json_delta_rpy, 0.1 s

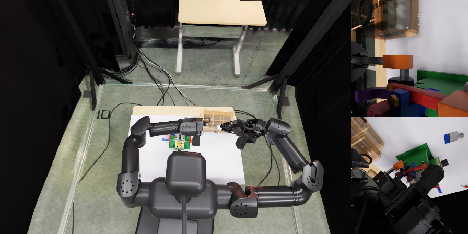R 403 -241 277, 31 71 -64, 34 55 77, 13. L 512 -89 131, 58 -1 -82, 3 100 1, 10. Camera -88 36 1337, 46 1 -89, 3 -100 1

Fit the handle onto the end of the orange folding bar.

{"right": {"grip": 0.12}, "left": {"position": {"x": -0.8, "y": 0.0, "z": -0.1}, "grip": 0.00}}
